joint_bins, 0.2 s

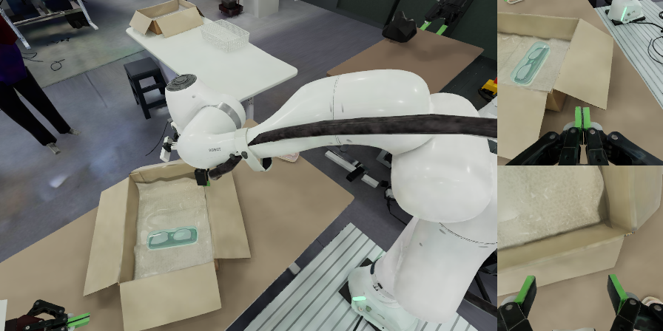R joints 15 13 8 -102 -4 114 -22, 576 -185 133, -1 -3 -100, 73 -69 1, 82. L joints -80 -41 78 -138 -17 120 108, 422 254 146, -20 -79 -58, -97 24 0, 0. Camera 154 1 752, 47 -40 -79, -65 -76 0

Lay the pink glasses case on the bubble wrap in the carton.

107 121 114 114 133 136 113 255 128 128 128 128 128 128 128 0
